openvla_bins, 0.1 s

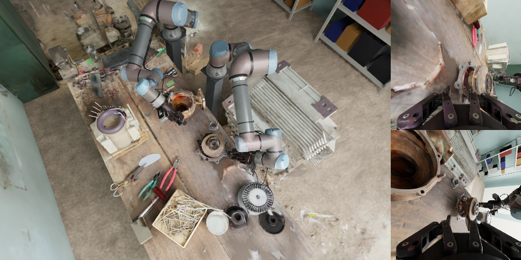R -74 -38 1314, 64 61 47, 61 -3 -79, 42. L 205 143 1324, -68 -2 74, -57 -61 -54, 44. Camera 1314, 1 -45 -89

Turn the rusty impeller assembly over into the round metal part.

131 131 129 127 129 127 124 128 128 129 128 128 128 127
